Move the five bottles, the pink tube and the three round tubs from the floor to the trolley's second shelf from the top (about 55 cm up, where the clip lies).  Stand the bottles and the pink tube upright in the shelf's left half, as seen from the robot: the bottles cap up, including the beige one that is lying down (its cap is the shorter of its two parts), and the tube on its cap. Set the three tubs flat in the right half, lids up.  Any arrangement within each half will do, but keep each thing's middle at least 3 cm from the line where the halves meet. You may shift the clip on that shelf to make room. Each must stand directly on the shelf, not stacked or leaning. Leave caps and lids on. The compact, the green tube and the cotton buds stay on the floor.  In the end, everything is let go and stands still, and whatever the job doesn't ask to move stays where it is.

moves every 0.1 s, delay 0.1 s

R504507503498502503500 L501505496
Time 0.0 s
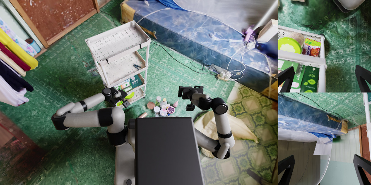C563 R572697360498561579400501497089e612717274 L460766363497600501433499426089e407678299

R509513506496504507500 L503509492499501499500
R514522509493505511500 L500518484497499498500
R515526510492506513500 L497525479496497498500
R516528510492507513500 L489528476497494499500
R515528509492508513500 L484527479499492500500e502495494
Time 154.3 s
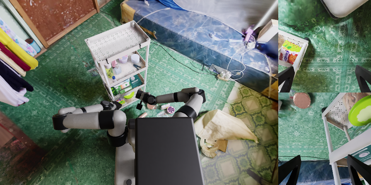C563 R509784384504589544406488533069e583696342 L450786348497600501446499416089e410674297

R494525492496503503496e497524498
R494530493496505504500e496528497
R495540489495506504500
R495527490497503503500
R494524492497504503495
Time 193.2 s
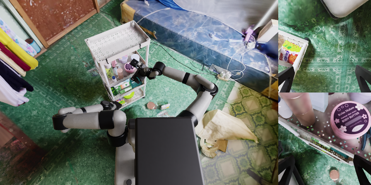C563 R491722397441574533549500587089e587669338 L450786348497600501446499416089e410674297

R502494496
R501492497
R500495499
R501496501
R501496502
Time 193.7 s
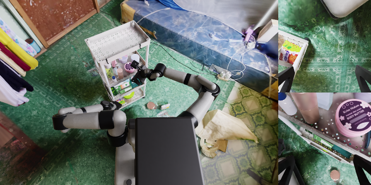C563 R491722394440574532547500588089e588667336 L450786348497600501446499416089e410674297

R500496501
R501496502
R501496502
R500497501
R500498500
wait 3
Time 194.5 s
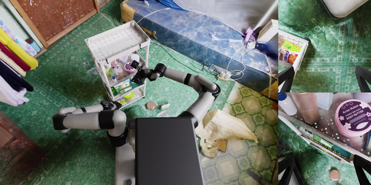C563 R492722394440573532547500588089e589666336 L450786348497600501446499416089e410674297

hold
hold
hold
hold
hold
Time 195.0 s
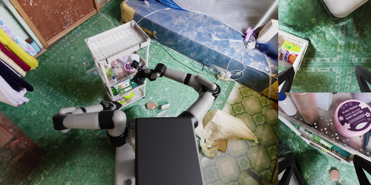C563 R492721395440573532547500588089e589666336 L450786348497600501446499416089e410674297

hold
hold
hold
hold
hold
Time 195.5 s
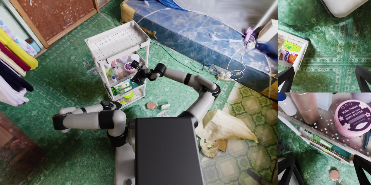C563 R492721395440573532547500588089e589666336 L450786348497600501446499416089e410674297

done
